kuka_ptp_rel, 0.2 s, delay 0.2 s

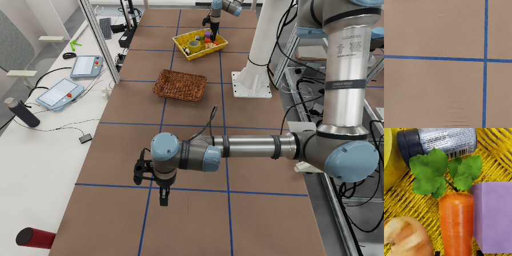R joints 25 -111 114 -52 106 90, 254 -503 38, 0 -1 -100, -32 -95 0, 47. L joints -93 -87 -91 -98 -131 -4, 492 879 239, 9 8 -99, 3 -100 -8, 88. Camera 374 1117 1003, 3 -58 -82, -100 -4 -1

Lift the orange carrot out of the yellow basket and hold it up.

R: PTP_REL {A1 -0.08, A2 0.10, A3 -0.32, A4 0.23, A5 -0.05, A6 0.06}
R: GRIP(46.8)
